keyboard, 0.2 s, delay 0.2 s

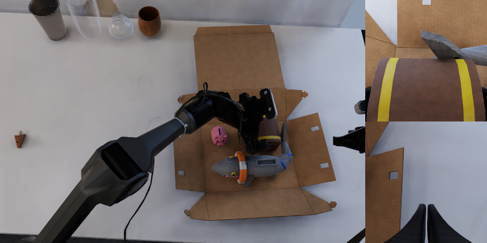R 432 733 325, -2 86 51, 100 -2 6, 1. L 229 801 369, 67 74 6, 8 1 -100, 95. Camera 857, 2 90 44, 100 -2 0

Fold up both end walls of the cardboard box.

L> a11 r24 s3 e1 x1
